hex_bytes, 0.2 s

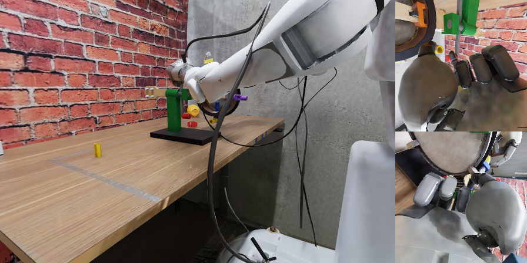R 35 -7 994, -34 21 -92, 53 -76 -37, 0, tips -53 -161 220, -56 -165 222, -30 -140 134, -6 -137 139, 10 -146 127. L -24 -5 893, 15 53 83, -81 -42 41, 35, tips -61 148 219, -59 193 219, -28 153 120, -7 157 116, 12 161 110. Camera 242, 0 22 98, 100 0 0

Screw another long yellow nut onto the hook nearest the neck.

800800800800800800FFF8008008008008008008008008008008008008008008008107FF7FC92681169D9AE800800800800800800800800800800800800800800800
